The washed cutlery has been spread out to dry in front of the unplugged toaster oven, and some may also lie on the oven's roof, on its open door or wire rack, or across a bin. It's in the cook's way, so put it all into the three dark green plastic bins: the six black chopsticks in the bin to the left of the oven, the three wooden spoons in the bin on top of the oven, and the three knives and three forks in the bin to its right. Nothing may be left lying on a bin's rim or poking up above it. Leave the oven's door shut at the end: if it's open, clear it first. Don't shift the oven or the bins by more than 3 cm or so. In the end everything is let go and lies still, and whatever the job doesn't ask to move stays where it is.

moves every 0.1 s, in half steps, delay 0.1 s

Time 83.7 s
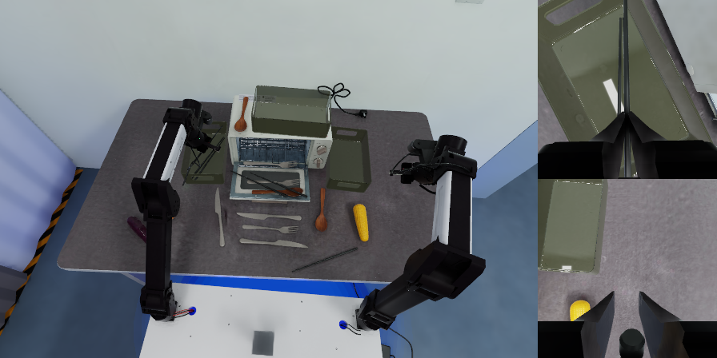C559 R616687365503588547600501494024 L445714408510595530590504457005

L501562511
L502550510503498497496
L502528510
L501516511505498497496
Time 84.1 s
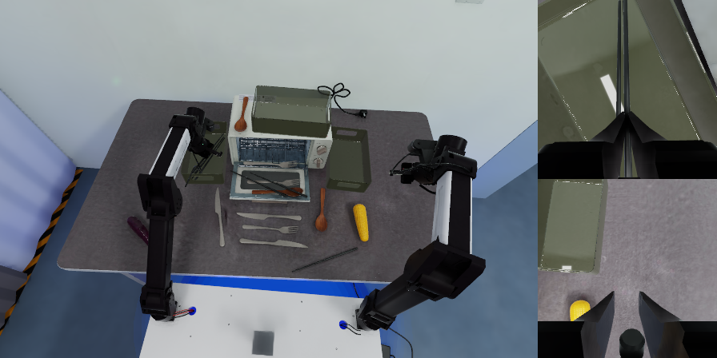C559 R616687365503588547600501494024 L445726410510596526590503457005

L501514508
L502520504
L500520503
L500514503
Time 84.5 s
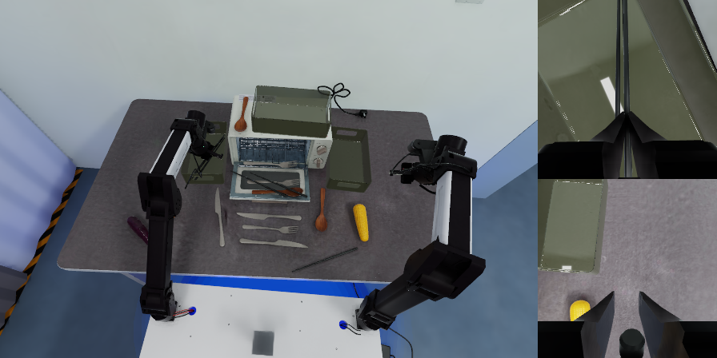C559 R616687365503588547600501494024 L445730410510595528590503457005

L500514503503498497496
L502512504
L502512504
L499508504
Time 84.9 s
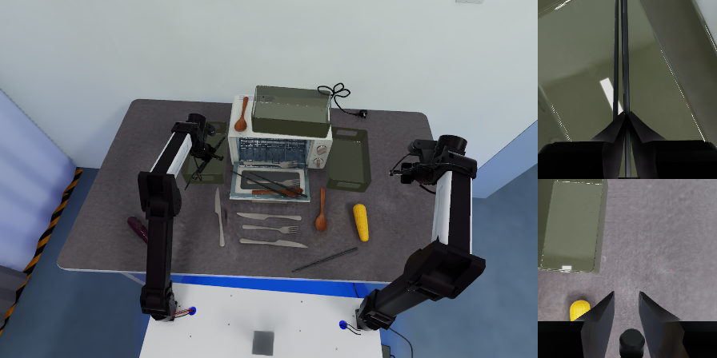C559 R616687365503588547600501494024 L445732410511595528590503457005

L500504503
hold
hold
hold
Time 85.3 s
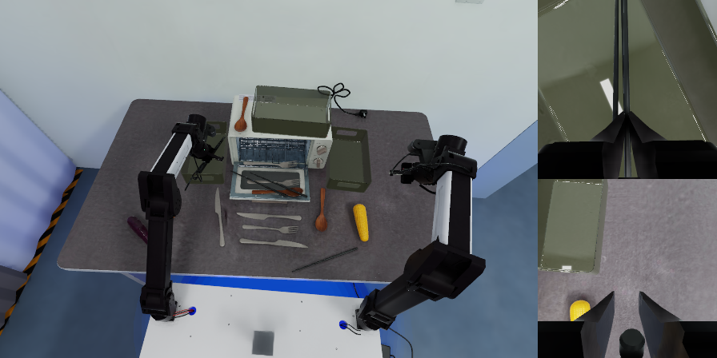C559 R616687365503588547600501494024 L445733410511595529590503457005

L499500502500498497526
L499500502500498497526
L499500502501498498518
hold
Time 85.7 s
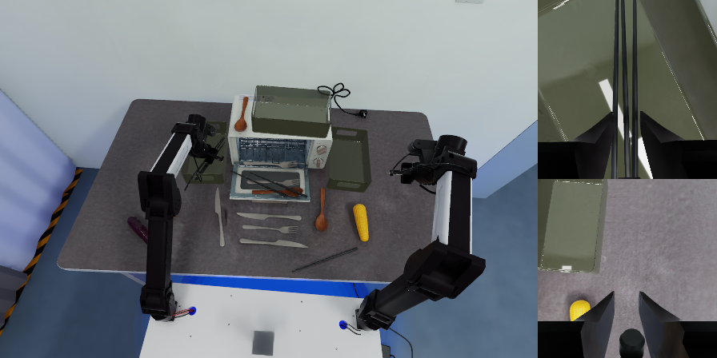C559 R616687365503588547600501494024 L445733410512595529590502457029

hold
hold
hold
L504484495498502499500
L506468489
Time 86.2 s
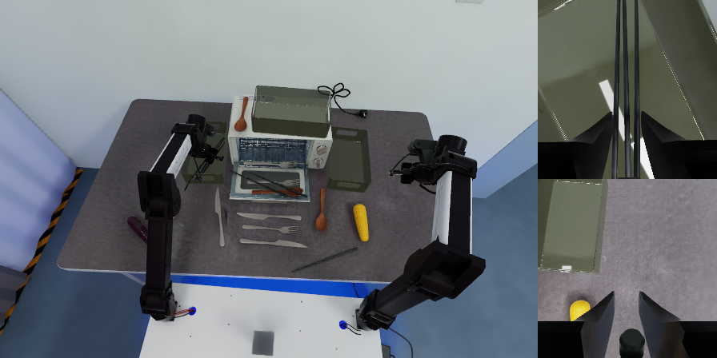C559 R616687365503588547600501494024 L445733411512595529591502458029

L516446471498508499500
L523432456498510499500
L531434446498514499500
L537446445497516497500
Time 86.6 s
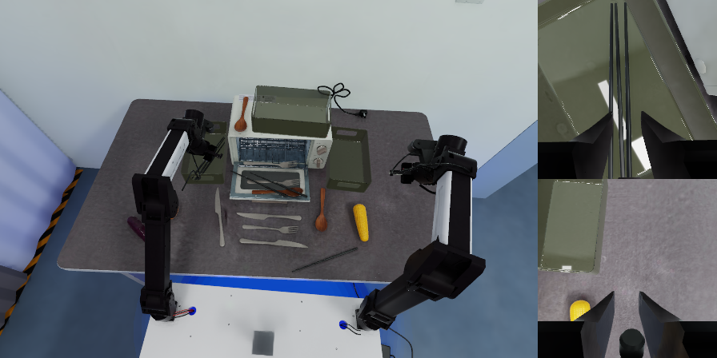C559 R616687365503588547600501494024 L448720405514594530589501454029

L538458444496516499500
L538464444496514499500
L547470443497514500500
L553478445498514499500
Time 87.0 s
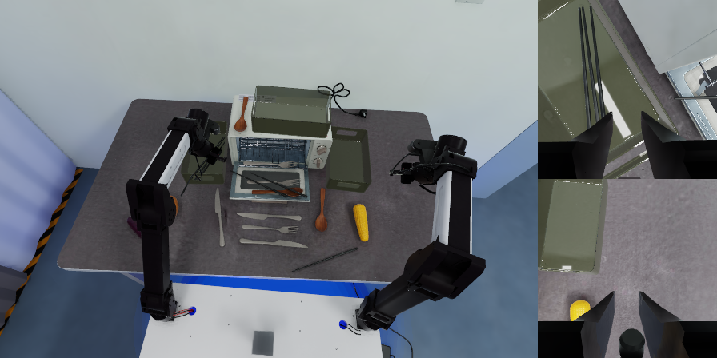C559 R616687365503588547600501494024 L455712395517595527585500447029

L557488446498514499500
L557492449498512499500
L559496450500512500500
L560500451500512500500
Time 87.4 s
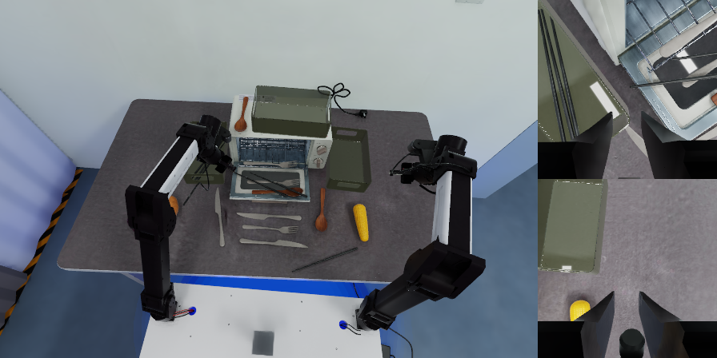C559 R616687365503588547600501494024 L466710384520595524579499439029

L559502453501510498500
L558504454500510500500
L557504456502510501500
L557506456502510501500
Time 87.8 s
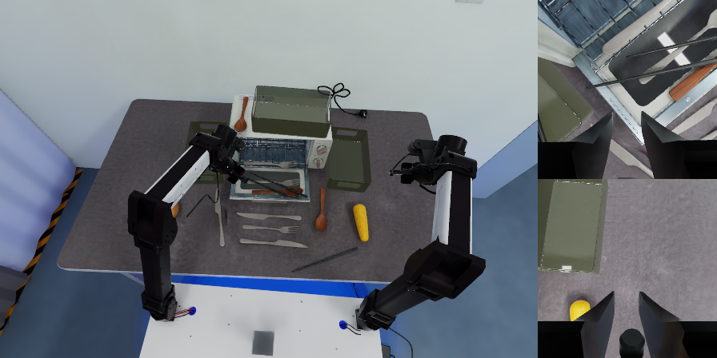C559 R616687365503588547600501494024 L478711375523595522575498433029

L557506456502510501500
L558506457502510501500
L559506456502510501500
L559506456502510501500
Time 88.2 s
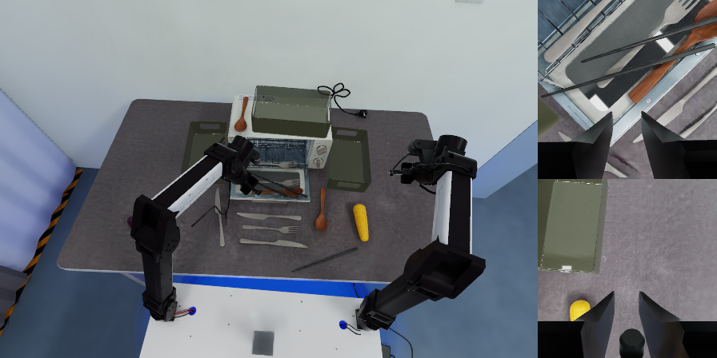C559 R616687365503588547600501494024 L488712367524595521570498429029

L557506456503508500500
L557508456503508500500
L558508457502510501500
L558508457502510501500
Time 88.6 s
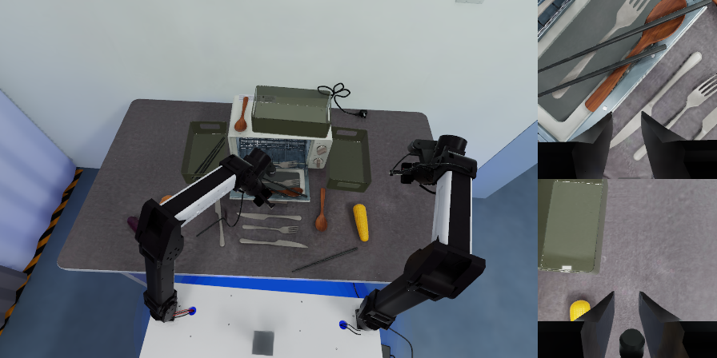C559 R616687365503588547600501494024 L501714357526595519564498423029

L558510457502510501500
L558512457502508501500
L557514456500510503500
L558512457500510503500
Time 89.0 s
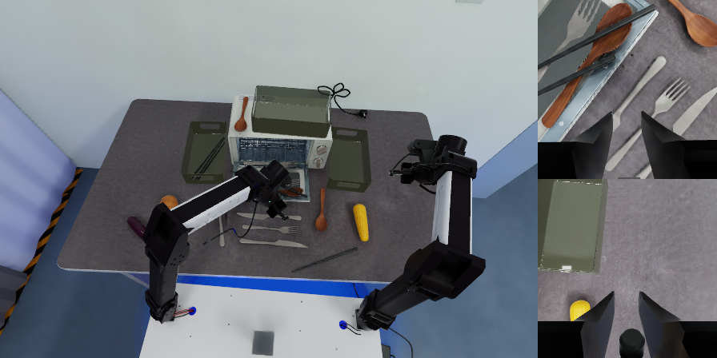C559 R616687365503588547600501494024 L512715348527595517558498419029

L560512458502510501500
L558512457502510501500
L558512457502510501500
L558512457502508501500
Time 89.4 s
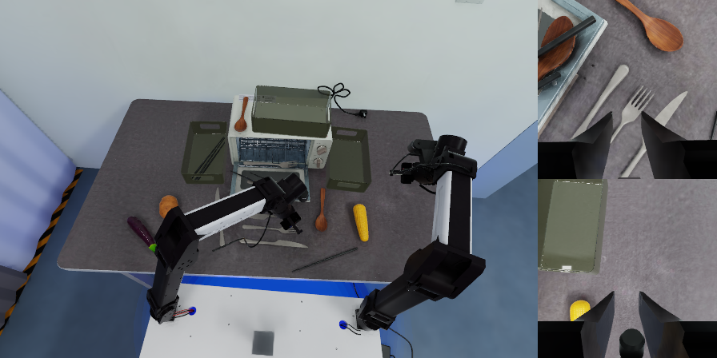C559 R616687365503588547600501494024 L522717340529595515552498415029

L560512458502510501500
L560512458502510501500
L558512457502510501500
L557514456502510504500
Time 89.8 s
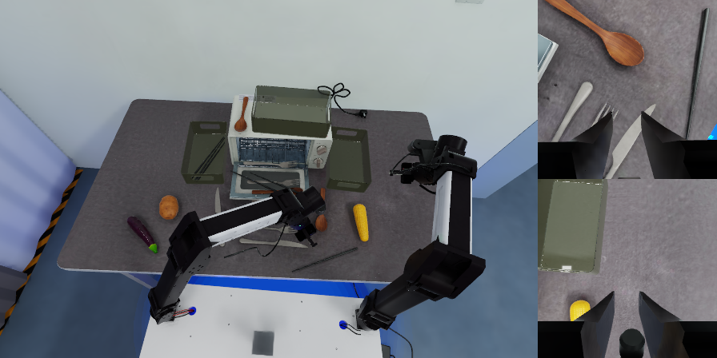C559 R616687365503588547600501494024 L534718332530594513546498411029

L555516455502510504500
L554516456502510504500
L531512474500506503500
L526512477500504503500
